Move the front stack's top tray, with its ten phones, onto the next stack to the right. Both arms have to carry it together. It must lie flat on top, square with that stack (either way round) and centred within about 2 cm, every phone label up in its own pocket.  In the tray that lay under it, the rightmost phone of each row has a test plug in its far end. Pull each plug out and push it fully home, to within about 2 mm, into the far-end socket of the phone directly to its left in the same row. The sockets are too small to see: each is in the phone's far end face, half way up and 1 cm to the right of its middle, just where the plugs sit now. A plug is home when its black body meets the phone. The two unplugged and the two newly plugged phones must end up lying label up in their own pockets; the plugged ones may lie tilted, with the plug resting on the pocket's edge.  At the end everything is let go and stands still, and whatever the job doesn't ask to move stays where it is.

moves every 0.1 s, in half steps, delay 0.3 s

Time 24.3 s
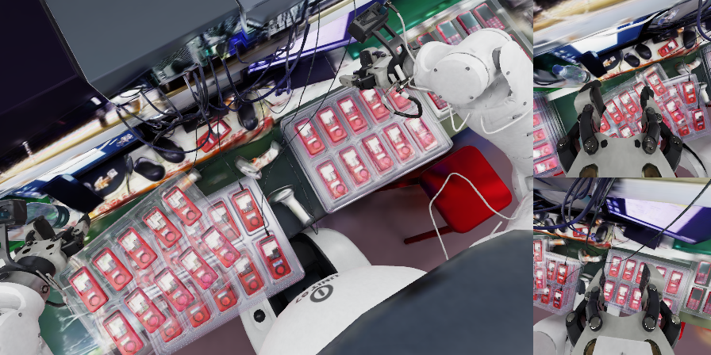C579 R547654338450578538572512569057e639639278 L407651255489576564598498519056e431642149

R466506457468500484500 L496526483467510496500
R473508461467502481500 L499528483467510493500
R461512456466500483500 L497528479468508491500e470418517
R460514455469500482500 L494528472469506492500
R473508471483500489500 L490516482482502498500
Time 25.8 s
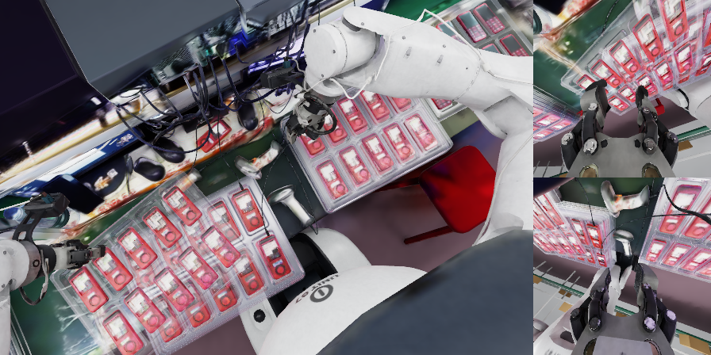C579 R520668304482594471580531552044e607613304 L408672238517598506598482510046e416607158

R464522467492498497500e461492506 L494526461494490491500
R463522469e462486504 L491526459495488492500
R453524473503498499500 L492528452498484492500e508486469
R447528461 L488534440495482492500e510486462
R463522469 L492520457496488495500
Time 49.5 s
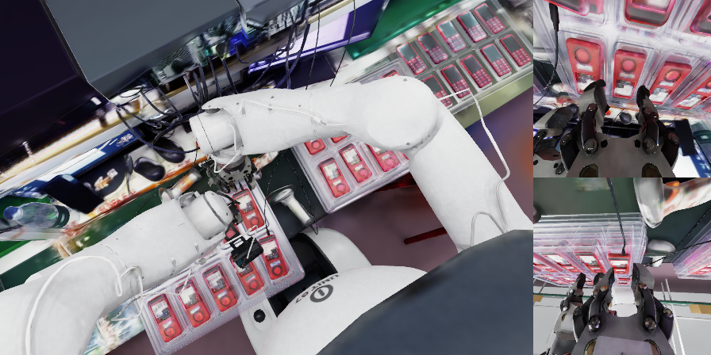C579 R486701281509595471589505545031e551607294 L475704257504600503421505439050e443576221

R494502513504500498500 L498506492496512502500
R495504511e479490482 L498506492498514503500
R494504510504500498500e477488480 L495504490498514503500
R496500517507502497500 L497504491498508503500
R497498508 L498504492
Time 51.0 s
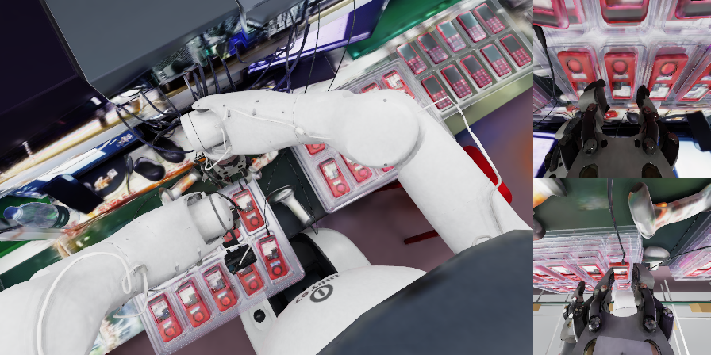C579 R484702286512596476590500544031e544604289 L474705256501600501412501453050e445575222

R503508499500498500491 L498508506500498500500
R504510498500498500494 L499508509500496500500
R505512496 L499508509501496498500
R505512496 L498508511501496498500
R503514495e491496492 L498508506
R503514495e489496491 L500510504
R503512502 L501510503
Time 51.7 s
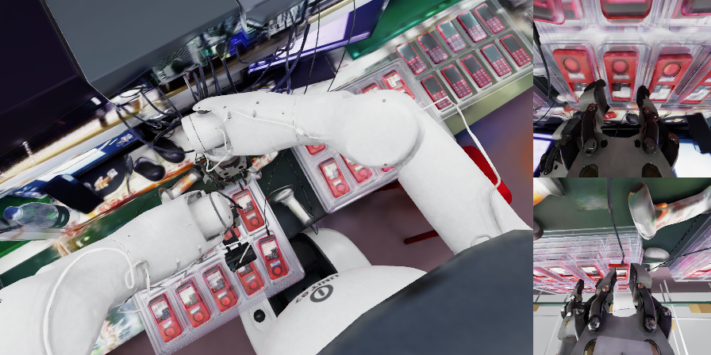C579 R484704286512596476589500545023e544605289 L473707257501600501413501451050e445577223

R502508501 L501508503
R500510496 L499508502
R500512496 L497510501
R502512494 L497508501
R502512497 L497508501
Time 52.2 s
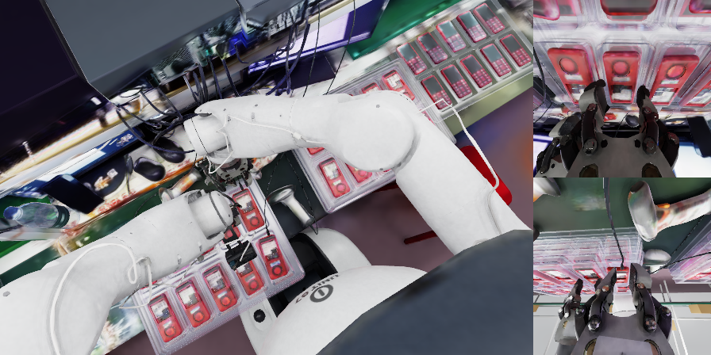C579 R485706285512596476589500545023e543605288 L473709258501600501413501450050e445579224

R502512497 L499510502
R502510497e491498492 L497508501
R500500500 L500500500
R500500500500500500500 L500500500
hold
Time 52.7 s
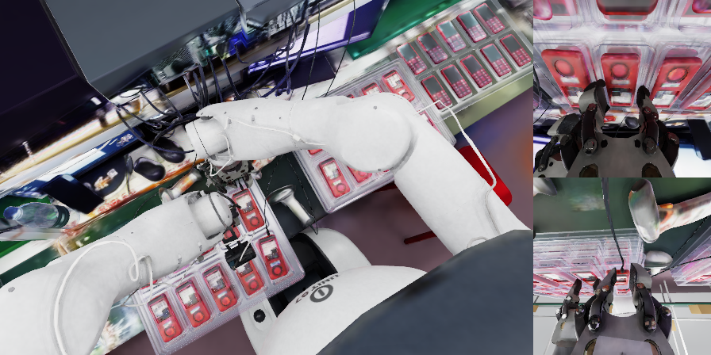C579 R485709284512596475589500545023e543606288 L472711257501600501413501450050e445580224

R499502497
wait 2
R501504498
R501506498
R500508500
R500500500
hold
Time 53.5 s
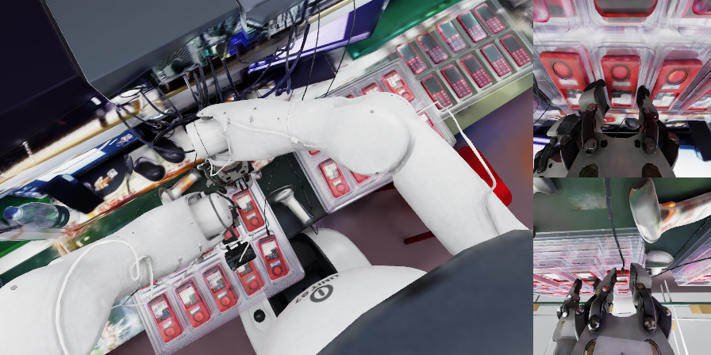C579 R485709284512596475590501544022e542605287 L472711257501600501413502450050e445580224

R500498500
hold
hold
R500498500500500500479 L500500500500500500460
R500498500500500500479 L500500500500500500460
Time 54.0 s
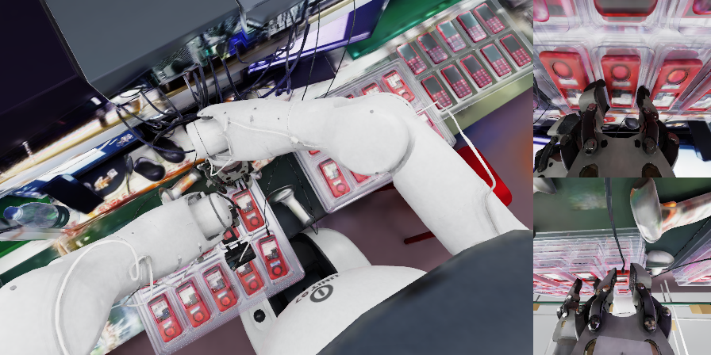C579 R485709284512596475590501544022e542605287 L472711257501600501413502450050e444580224

R500500500500500500489 L500500500500500500460
R502500501500500500494 L500500500500500500460
R500500500500500500494 L500500500500500500460
R499500502500500500494
R496500509 L500498500
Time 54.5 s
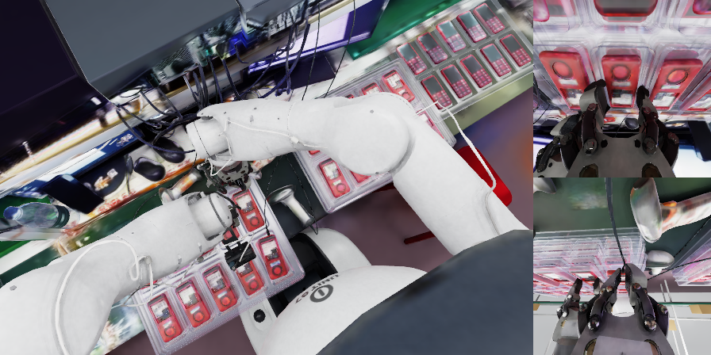C579 R485709284512596475590501544007e542605287 L472711257501600501413502450049e444580224

R493500515 L499496502
R490502520 L499494502
R490502520 L500492500
R490502522 L501486498
R489500524 L503482499
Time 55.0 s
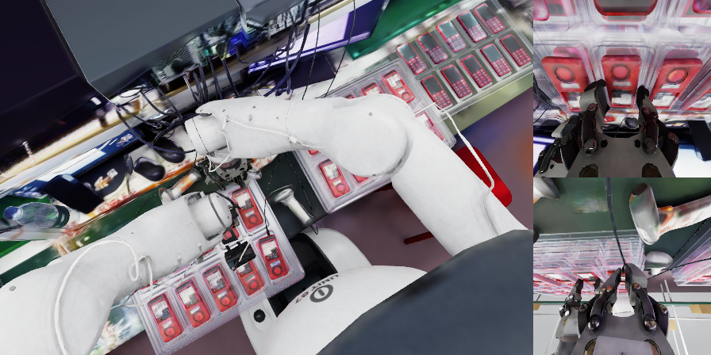C579 R484708285512596474590501544007e541606286 L472711257501600502413502450049e444580224

R493502519 L503484502
R497504508 L503490502
R498504506 L503490499
R497502508 L503488499
R496502509 L503486499
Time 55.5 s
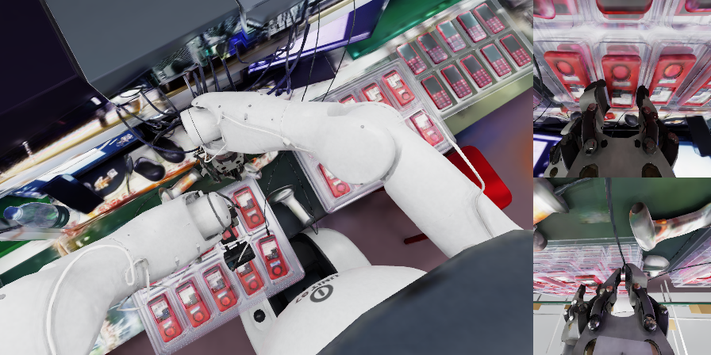C579 R482708290511596475590501544007e539609284 L472708257501600502413502450049e444578223

R496500509 L503484499
R497502505 L504488500
L504494500
L503498499
hold
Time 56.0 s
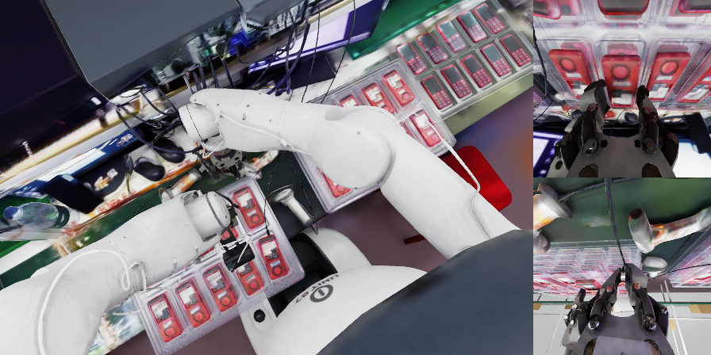C579 R481708292511596475590501544007e538610283 L472706257501600502413501450049e444576222

hold
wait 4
R507476485 L529488499505500503490
R511454472502496501494 L556478498510500506490
R512440467502494501494 L570474495513504506490
R508454477 L551482495509504504490
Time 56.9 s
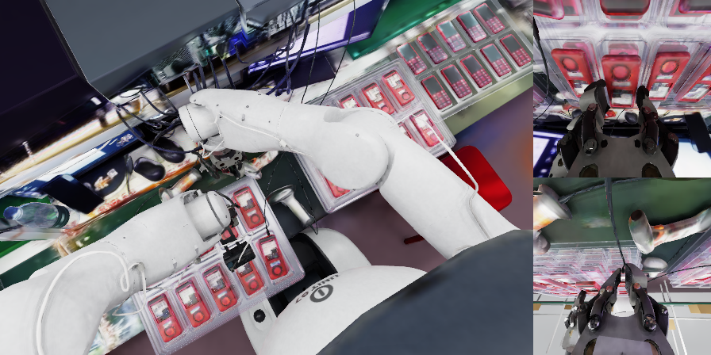C579 R481708291512596475590501544007e538610283 L473705257500600502414501449049e445575222

R509470475502498501494 L541488495507502504490
R511480472502498501494 L537490498508502505490
R512482470 L540492497507504504490
R510484478501498503494 L531494496505502503490
R506486483 L525496497
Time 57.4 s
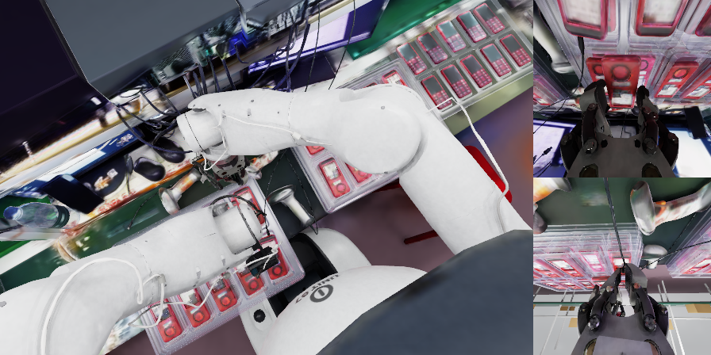C579 R484699284512597477588500547007e542598286 L485700257495599511414502449049e448574224

R505488484500498500494 L521496497503502502490
R504492486e495478490 L517498499
R505492489e493476488 L514498497
R506492494 L513498499502500501490e521492509
R504492493 L513498499e522490510
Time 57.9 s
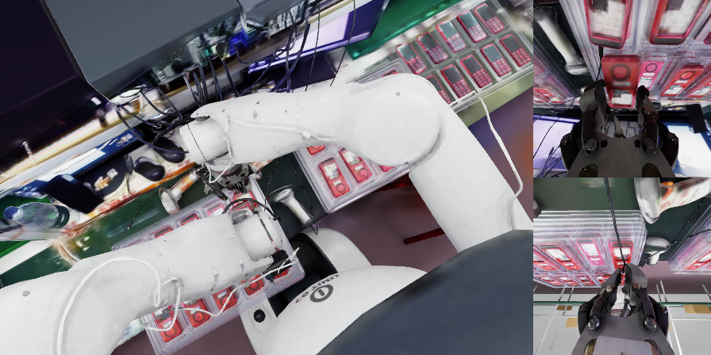C579 R486696279512597477587501549007e545593288 L491698256493599515413502450049e451574226

R504494491502498501494 L509498501503502502490
R502494494 L504500500
R502496497e494488491
Re494490491
R501498503
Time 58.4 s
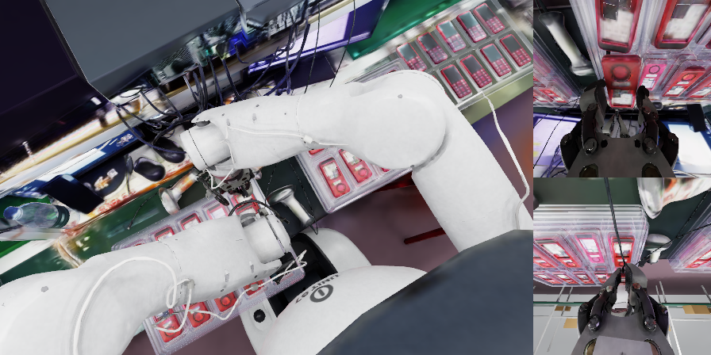C579 R487695277512597478587501550007e544590286 L494698256493598517413502450049e454573227

hold
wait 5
R502502497
R504504493499500497494
R505504492
R506504490
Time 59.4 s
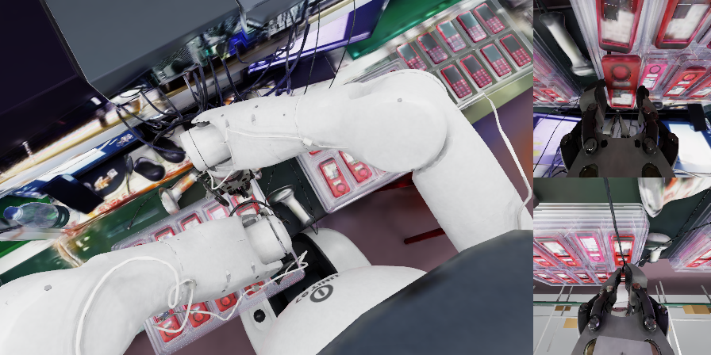C579 R487694276512597478587501550007e544589285 L495698256492598517413502450049e455573227

R506504490
R506502490e495490492
R508502488e497488491
R508502491
R506504490
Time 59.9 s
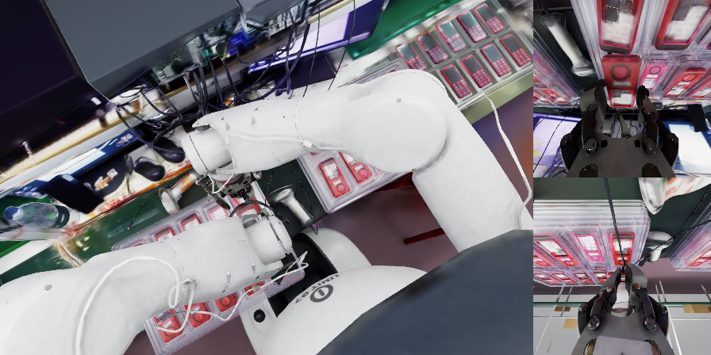C579 R488695275512597478587500550007e544588285 L495698256493598517413502450049e455573227

R508504488
R509504487
R510504485
R508502488
R508502484e495490490
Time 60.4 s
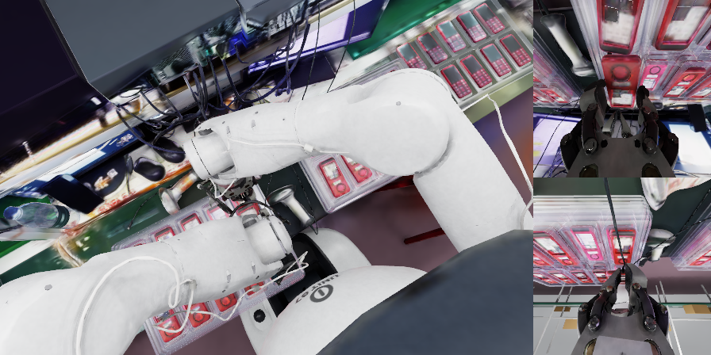C579 R489695273512597479587500550007e543587284 L495698256493598517413502451049e455573227

R511504479e493490488
R512504477
R510506478 L498498506
R500500500500500500494 L497498508
L497498508
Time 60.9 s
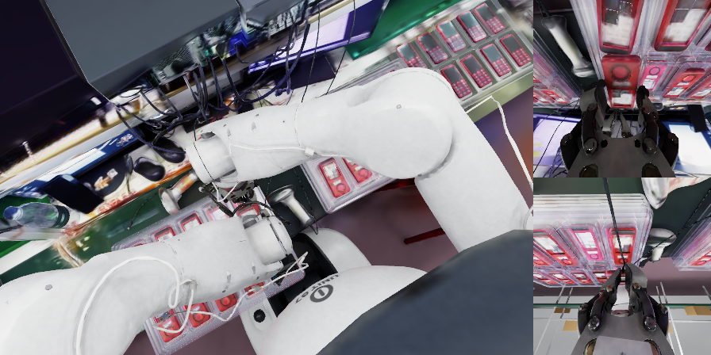C579 R489696272511597480587500549007e543585283 L495698255493598516413502451049e455573227

L497498508
R503502495 L498498503
R503502495 L498498503
R501500498498500499518 L498498503
R500500500498500499518
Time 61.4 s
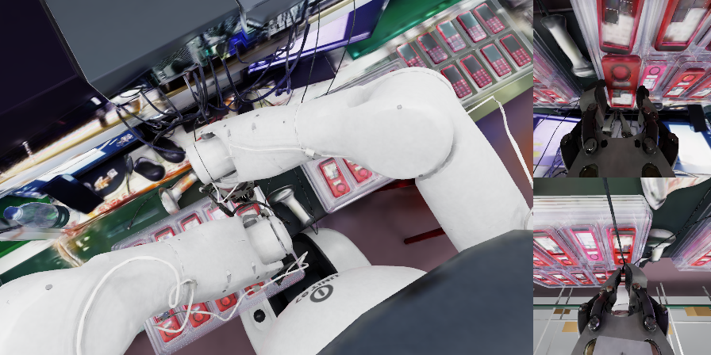C579 R489696272511597481587500549007e543585283 L495698255493598516413502451049e455573228

R498494503500500500514
R495488508 L504502493
R493470515 L489510488
R493456519 L475516484
R500462522 L452518490496500500490
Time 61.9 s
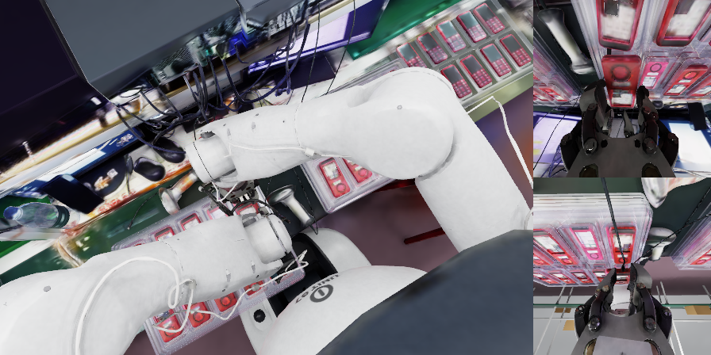C579 R489695272512597479587500549023e543584283 L494697257492598518413502450048e454572227

R509472523 L438518501494500498490
R517480518 L431516511
R512484515 L447512509
R517490514 L458514502497498498490
R523494512 L465516499
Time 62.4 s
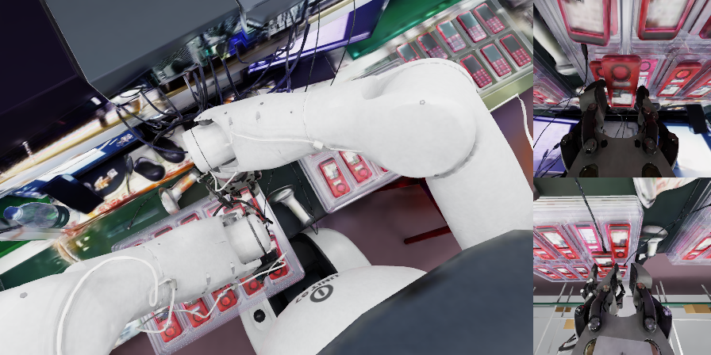C579 R490687276511597480587500549023e546579283 L484701256493598516413502452048e450573225

R523496512e511482498 L467514500
R517496511e504484493 L475512498
R511496509 L483510496
R504498505 L493512496
L500516496
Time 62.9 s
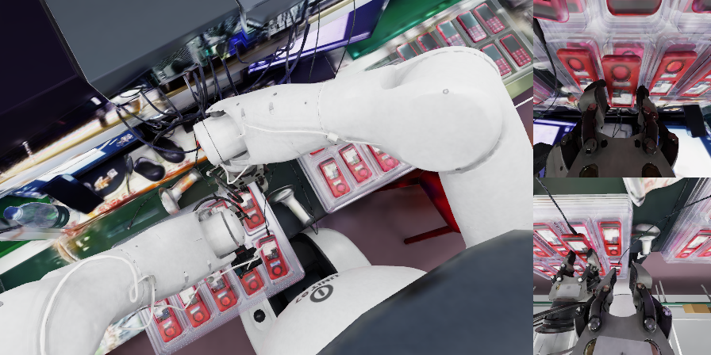C579 R495685278511597479587500549023e549576283 L474704258493599515413502451048e446574222

L502516497e491518503
L504510498e492514502
L506510499
L504512500
L504514498
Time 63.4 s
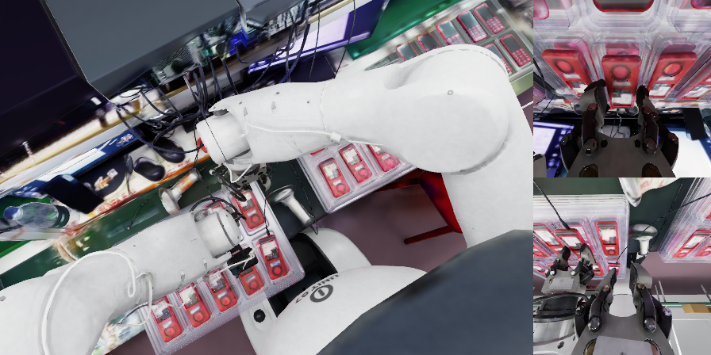C579 R496685279511597480587500549023e550574283 L472707257493599514413501451048e445576223

Re494496491 L504510498
Re494496491 L502506497
L504502498
L504502498
L504502498
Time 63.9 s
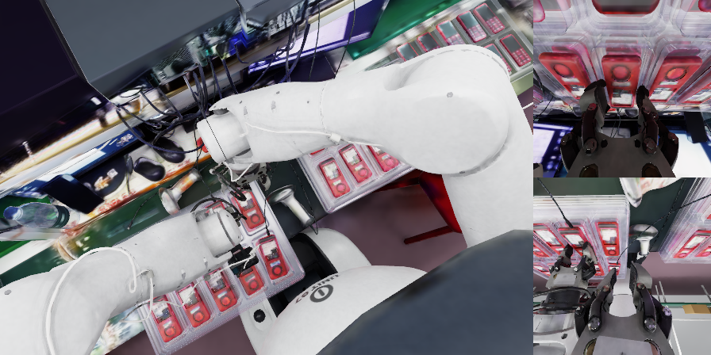C579 R496685279511597480587500549023e549574282 L472709257494599515413502450048e444578223

L504502498
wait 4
L501498498498500499514
hold
R505506492 L499490502
R512512481498504499500 L501482503501500498494
R517518473497504498500 L513468480498500499492
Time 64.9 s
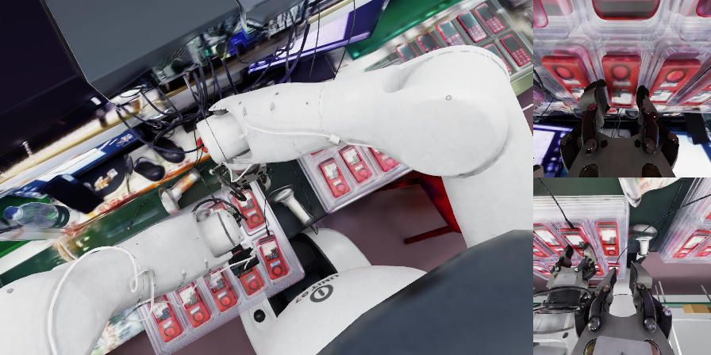C579 R496685279511597480587500549023e549574282 L473709257494599513413501451053e444578223

R518520471498504499500 L523460457497500498494
R516516475498504499500 L524464459
R519522467497506498500 L525482454497500498500
R521530456497508498500 L532496442492502497500
R522530455495506497500 L532502442491502496500
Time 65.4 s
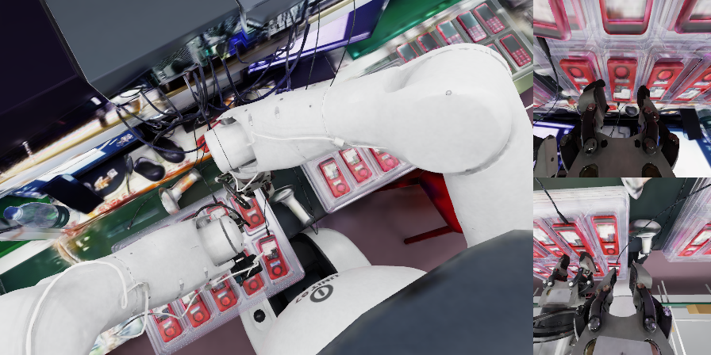C579 R499688275511597479589500546023e550574283 L475703252495599513413502451051e444574220

R516530456497506498500 L534506443493502496500e487516499
R513530458497508498500e488510497 L532508442493502496500e484520499
R514528456497506498500e487508494 L532508442492502495500
R511518476 L519504467495502497500
R507516478 L516502472494502498500
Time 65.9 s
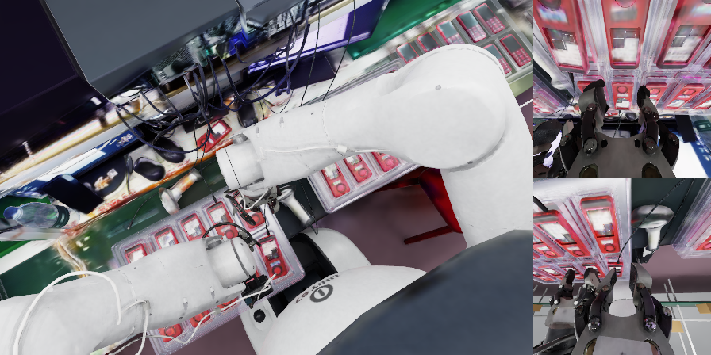C579 R502694265510597476592501540023e550576284 L483702240497600508413502451051e443573219

R502516478498502499500 L516502472
R503516476 L517504470497502498500
R503514481498502499500 L513504475
R502512482 L510502480497500498500
R503510485 L509502482
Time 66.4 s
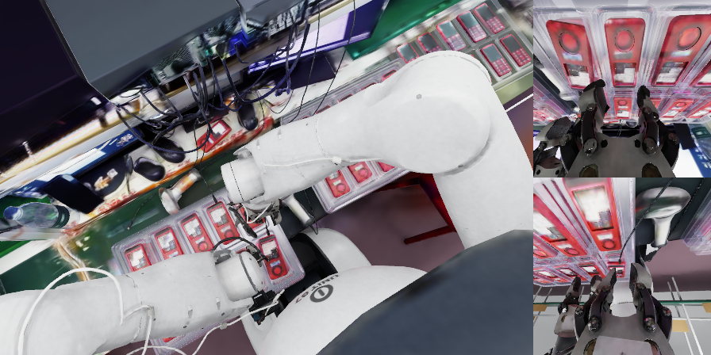C579 R503699260510596475593500537023e548578283 L487704231499600504412501452051e442576220

R501508487498500499500 L509502487497502498500
R500508488 L509502487
R500508488497502501500 L509502487
R499506490 L507502485
R503504492 L505500489
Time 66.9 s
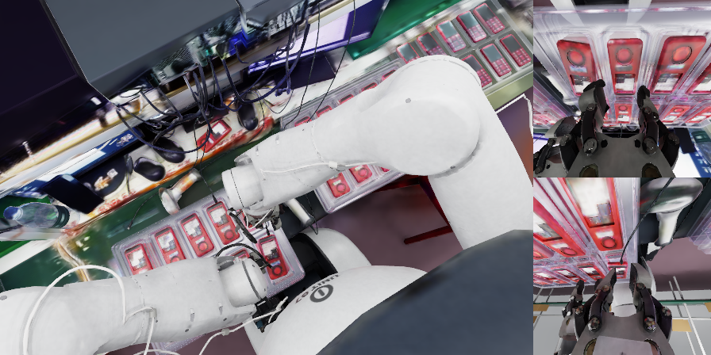C579 R503701257510596475593500536023e546579283 L490704228501600502412502452051e442577221

R502504494 L503500492
R502502494 L502500497
R500502496 L502500497
hold
hold
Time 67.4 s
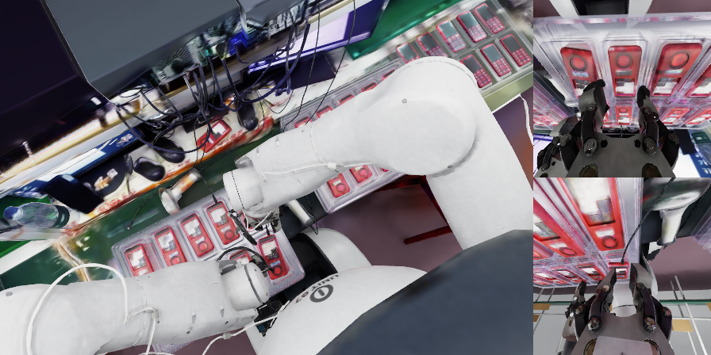C579 R503702255509596474594501535023e546580283 L491705226501600502412502453051e442578221

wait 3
R501504498 L498504499497500501500
R501508498 L497508498
R502510497 L493512503500498500500
R501510498 L492512502
R501510498 L492512502500496500500
R501506498 L494508501
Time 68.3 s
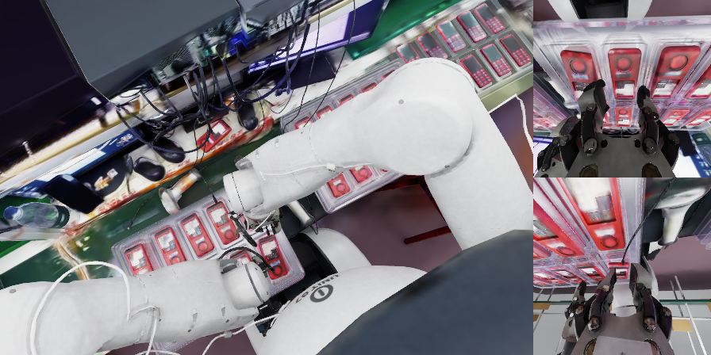C579 R503703254509596474593501536024e546581283 L491705225501600501412501453051e442579222

R501506498 L496508502
R501510498 L496510502
R501512498 L496512502
R500510500e503514509 L496510502
R501510498e503516509 L498510503
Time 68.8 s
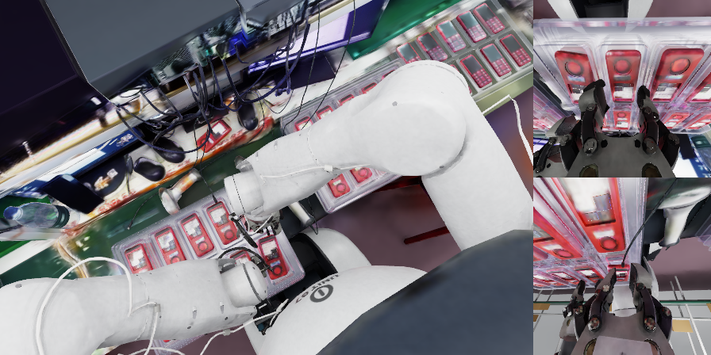C579 R504705254509596474593501536024e545582284 L490708225502600500413502451051e442581222

R501510498 L500512504
R501508498 L500510504
R500508500 L500510504
R500510500 L501512506
R500508500 L501508506
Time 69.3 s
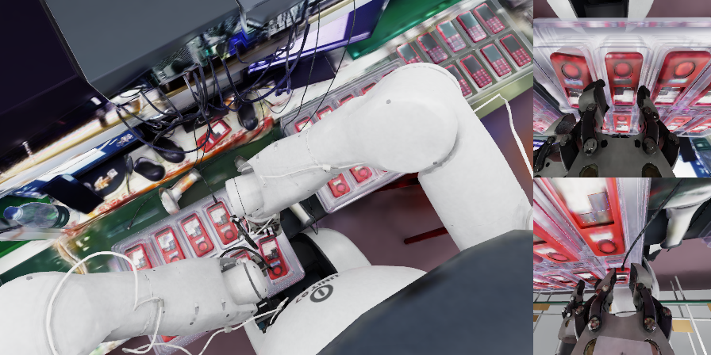C579 R504708253509596473593501535024e545585285 L490710225501600500413501451051e442583223

L501504506
L501502506
L500500507
L500500507
L500500507
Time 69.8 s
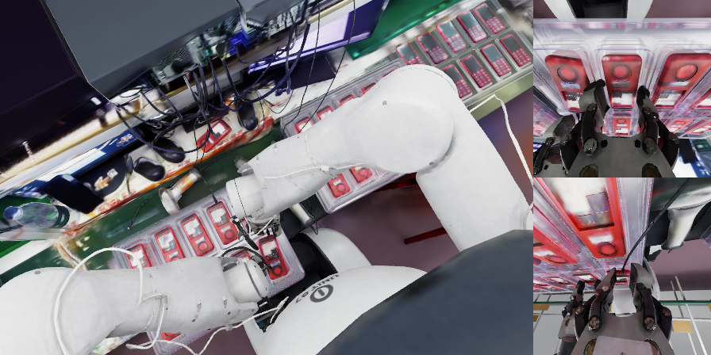C579 R504709252509596473594501535023e544586285 L490712225501600500413501451050e443584224

L500500507
L500500507
L500500507
R500500500 L500500500500500500500
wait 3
R500500500500500500477 L500500500500500500460
R500500500500500500477 L500500500500500500460
R500500500500500500488 L500500500500500500460
R500500500500500500494 L500500500500500500460
R500500500500500500494 L500500500500500500460
R500500500500500500494
R497500508 L500498500
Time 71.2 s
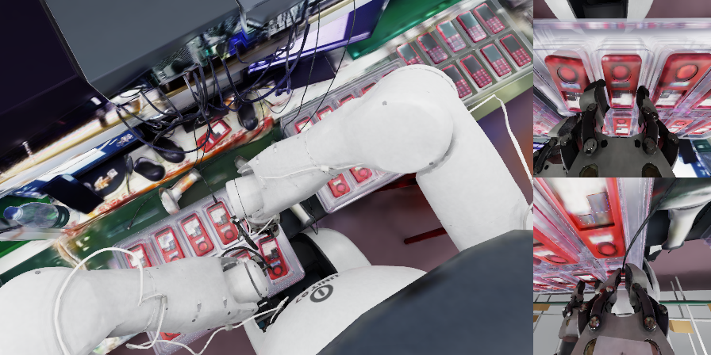C579 R504709252509596474593501535007e544586285 L490712225501600500413501451049e443584224

R495500516
R492500523 L500494500
R492500528 L500492500
R491500530 L500486500
R491500532 L498484499
R493500526 L498484499
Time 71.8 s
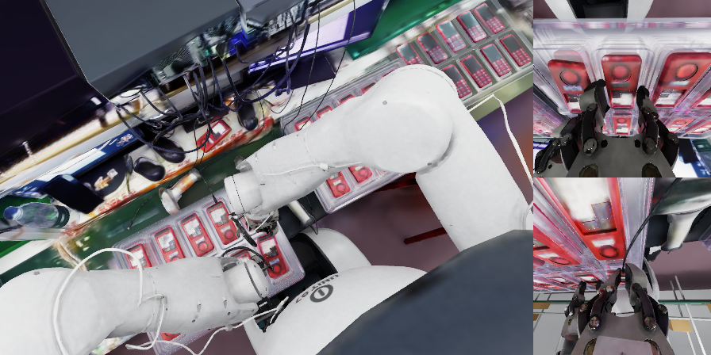C579 R503709254510596472593501536007e545586285 L490711225501600500413501451049e443584224

R499500513 L500490500
R498500511 L500492500
R497500512 L500490500
R496498514 L497486501
R497498512 L499486502
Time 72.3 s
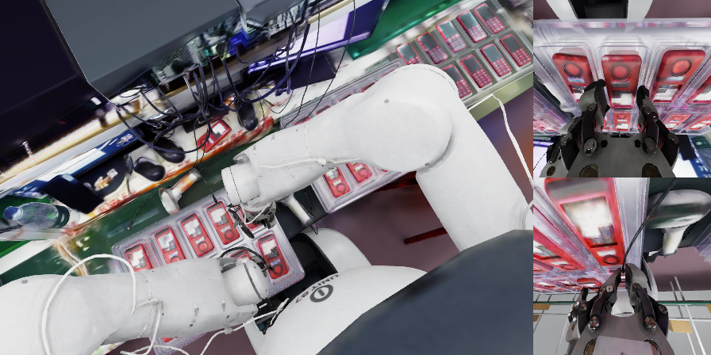C579 R501708259509596473593501536007e545587285 L490708225501600500413501451049e442581223

R498500511 L499490502
R500500507 L500496500
hold
hold
hold
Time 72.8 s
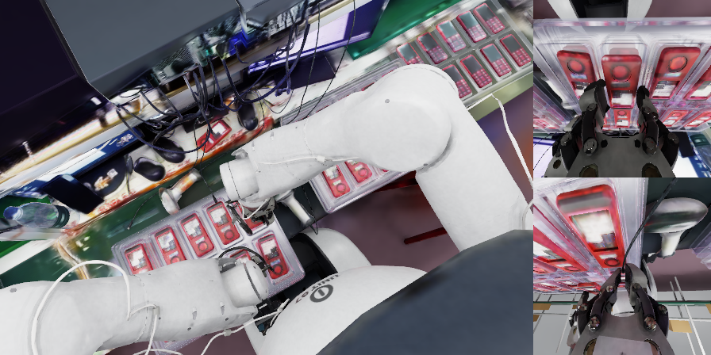C579 R501708261509596473593501536007e545587285 L490706225501600500413501451049e442579222

R480488501497494498494 L507494519503500502490
R464478501495488497494 L513490535505500503490
R455478500496488500494 L515490540508500503490
R472488499497494501494 L507494526
R477492495498496499494 L508496521503500502490
R479492491498494499494 L508498521503500502490
R478494490497492501494 L509498523505502503490
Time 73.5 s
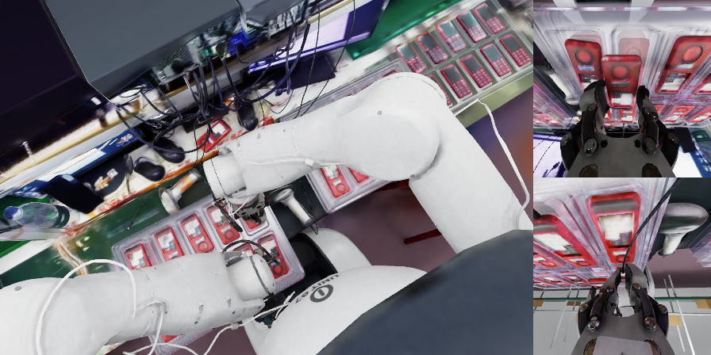C579 R495705261513595471591501542007e542588283 L493704230500600503413501451049e444578223

R484496492497494501494 L505498518
R485496493498496499494e496514500 L506500513
R487496494498496499494e496514502 L504500512502500501490
R485496493497496501494 L505500510
R487496494 L504500512502500501490
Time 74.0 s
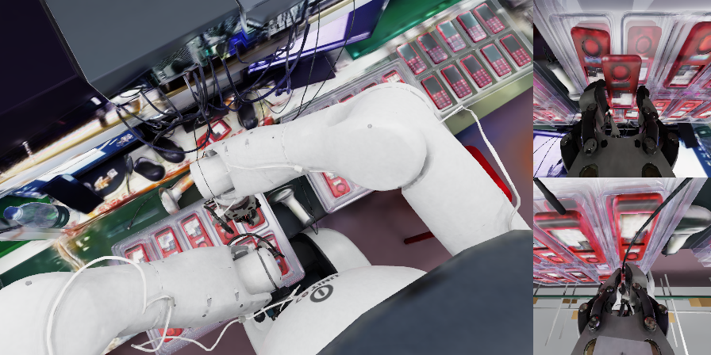C579 R491703259515594470589500546007e539590280 L494703235498600505413501451049e446578225

R487496494498496499494 L504500512
R492498497 L502500508
hold
hold
hold
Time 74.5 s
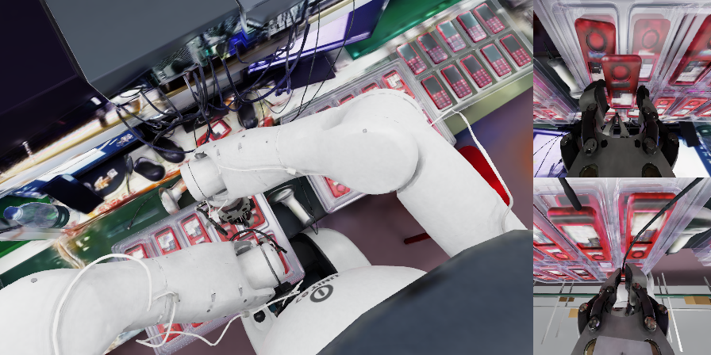C579 R488702258517593469587501549007e537592279 L495703237498600506413501451049e447578226

hold
R500502496
R503502492
R506502487
R506500487
R508498488
R510498485
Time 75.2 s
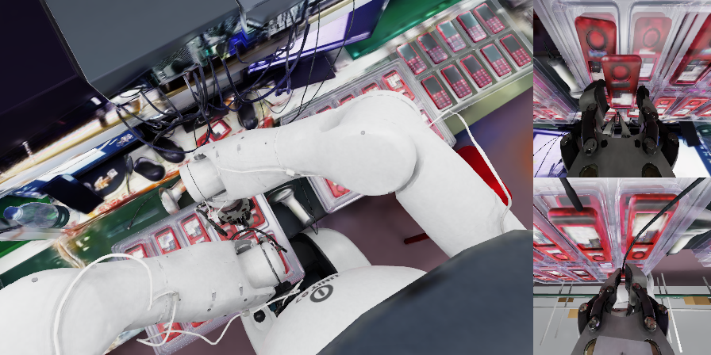C579 R488702257517594469587501549007e537592279 L495703237498600506413501451049e448578226

R509498487e508500510
R508498488e508502510
R506498487
R505500484
R507500481
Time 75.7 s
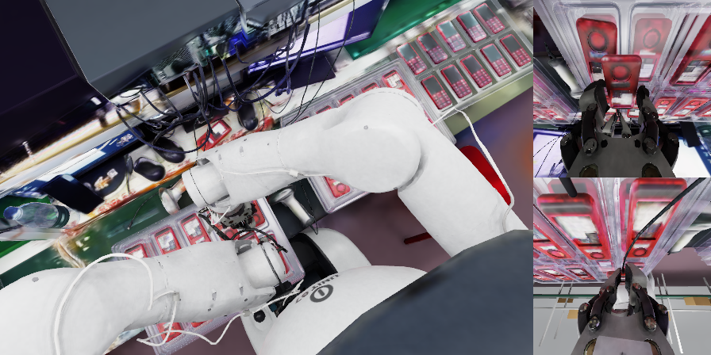C579 R489702255517594470587501549007e538591280 L496703237498600506413501451049e448579226

R511500479
R508498484
R509498482
R511500479
R513500475 L500500504
